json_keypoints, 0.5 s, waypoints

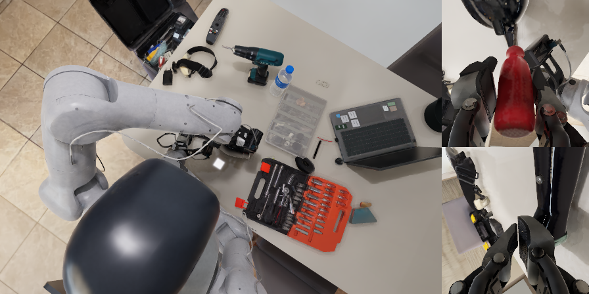R 344 191 48, 80 25 -54, -52 -15 -84, 0. L 352 40 223, 4 3 -100, -98 -20 -4, 32. Camera 199 -61 1086, 14 10 -99, 56 -83 0
{"right": {"points": [247.5, 161.1, 113.6, 349.1, 192.1, 56.9, 338.6, 189.1, 40.1]}, "left": {"points": [347.3, 37.0, 342.4, 326.1, 35.0, 221.5, 377.5, 45.3, 223.7]}}

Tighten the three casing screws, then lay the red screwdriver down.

{"right": {"points": [245.7, 159.6, 106.9, 346.0, 190.1, 47.8, 335.3, 186.8, 31.2]}, "left": {"points": [342.3, 37.4, 341.4, 338.4, 40.0, 221.0, 358.3, 41.2, 222.1]}}
